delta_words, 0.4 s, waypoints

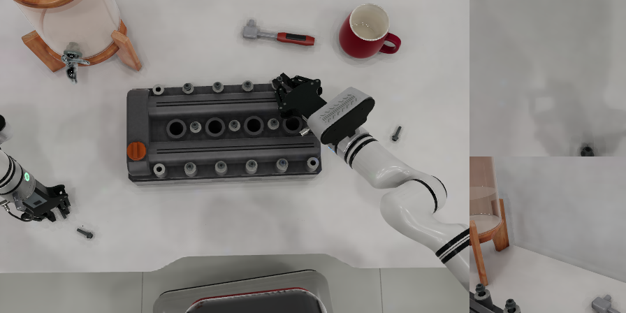R 86 856 309, -53 47 70, 80 1 60, 12. L -338 943 82, 13 97 -23, 88 0 48, 22. Camera 972, 0 98 20, 100 0 0

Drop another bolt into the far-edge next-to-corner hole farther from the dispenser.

R down 5 near 1 tipaway 0 close 12 L left 2 down 8 away 7 tipaway 0 open 1
